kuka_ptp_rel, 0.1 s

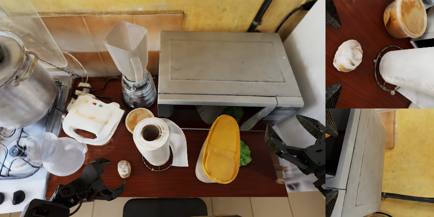R joints 24 -8 -51 -162 -33 63 35, 373 -321 326, 92 27 -28, 28 -96 -2, 95. L joints 43 27 7 -145 -12 45 -48, 258 186 44, 42 -50 -76, -77 -64 0, 95. Camera 163 17 816, 44 0 -90, -1 -100 0

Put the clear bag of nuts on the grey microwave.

L: PTP_REL {A1 -0.99, A2 -0.07, A3 -1.14, A4 0.99, A5 -0.22, A6 -0.05, A7 0.41}
